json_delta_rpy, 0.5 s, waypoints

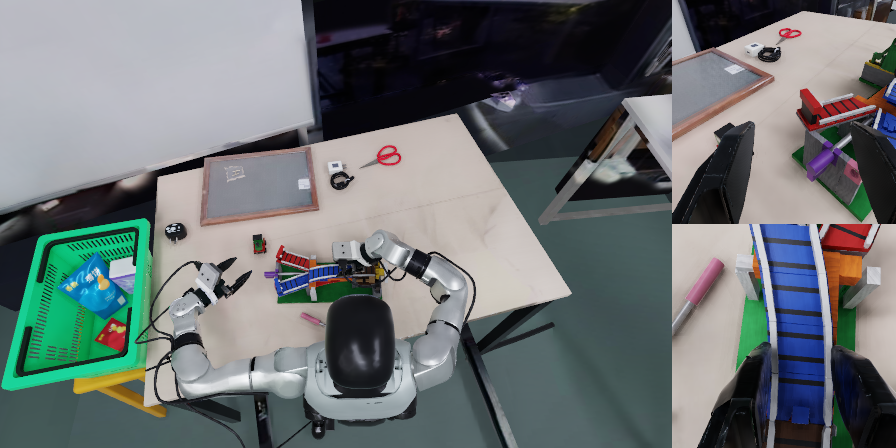R 291 43 107, -4 64 -76, 100 9 2, 35. L 268 296 175, 74 -65 -18, -66 -75 1, 53. Camera -153 31 1095, 51 2 -86, -1 -100 -2

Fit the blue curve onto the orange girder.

{"right": {"position": {"x": -0.5, "y": 1.7, "z": -4.4}, "rotation": {"roll": -5.3, "pitch": -0.3, "yaw": 0.1}, "grip": 0.00}, "left": {"position": {"x": -0.1, "y": 0.0, "z": 0.0}}}
